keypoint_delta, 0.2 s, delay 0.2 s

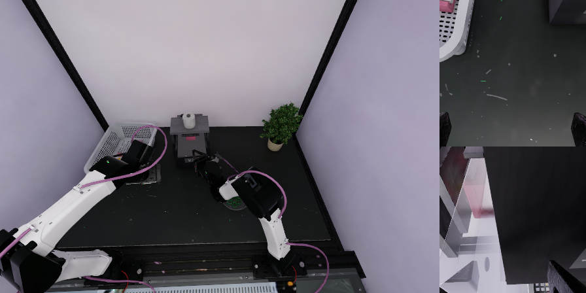R -101 709 557, -53 4 85, 1 100 -4, 45. L -269 642 404, -6 85 52, 99 1 10, 80. Camera 847, 2 76 65, 100 -2 0

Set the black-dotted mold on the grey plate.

R496490501500443496498536501 L500500500504500500496500500
